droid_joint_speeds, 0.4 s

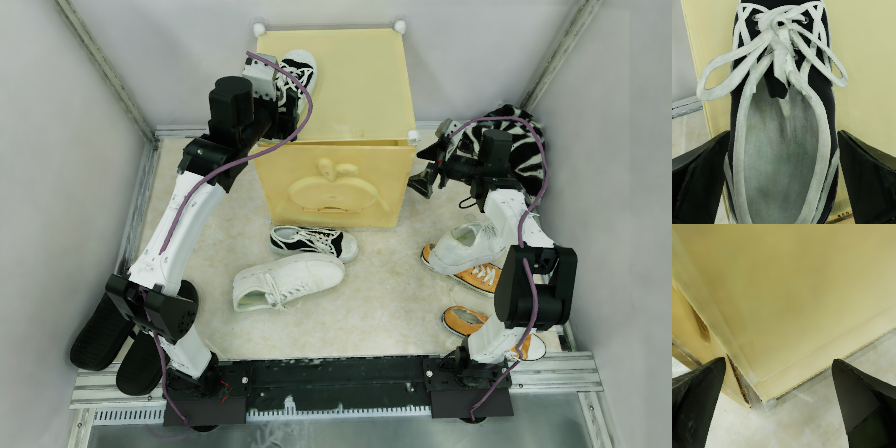R joints -5 98 71 -2 -62 -25, 445 -202 225, 49 84 -22, 86 -51 -2, 86. L joints -24 101 114 -29 -4 -1, 482 109 388, 90 -31 -29, -33 -94 -1, 80. Camera -113 4 996, 47 -1 -88, -3 -100 0

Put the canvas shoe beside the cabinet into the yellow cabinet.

[0.00, 0.00, 0.00, 0.00, 0.00, 0.00, 0.00, 0.01, 0.10, 0.10, -0.09, 0.00, -0.02, 0.55]
